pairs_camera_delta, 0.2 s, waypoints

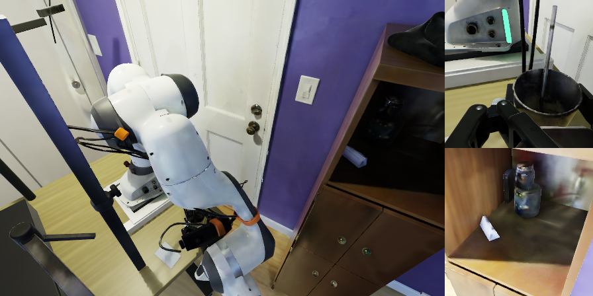R -98 244 785, -48 -37 80, 87 -33 37, 68. Camera 811, 0 -74 -67

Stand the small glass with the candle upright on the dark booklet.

position x=-5 y=+22 z=+26 rotation rx=+0.4 ry=-0.2 rz=+0.4 grip=-41
